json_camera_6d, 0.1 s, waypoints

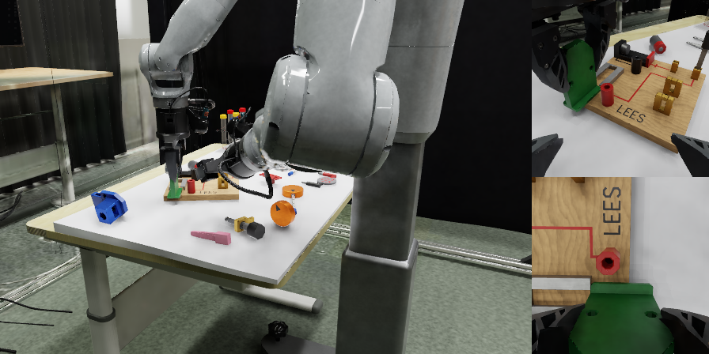R -211 -6 1020, 0 95 32, 5 32 -94, 56. L -98 -6 944, -51 24 83, 82 -17 55, 79. Camera 389, 0 -95 -32
{"right": {"position": [-0.211, -0.006, 1.020], "rotation": [0.999, -0.016, 0.044, 0.047, 0.324, -0.945], "gripper": 0.056}, "left": {"position": [-0.098, -0.006, 0.944], "rotation": [-0.274, -0.956, 0.107, 0.818, -0.173, 0.549], "gripper": 0.079}}

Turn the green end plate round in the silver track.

{"right": {"position": [-0.211, -0.005, 1.017], "rotation": [0.999, -0.020, 0.047, 0.051, 0.314, -0.948], "gripper": 0.015}, "left": {"position": [-0.097, -0.007, 0.945], "rotation": [-0.279, -0.954, 0.109, 0.823, -0.179, 0.538], "gripper": 0.079}}
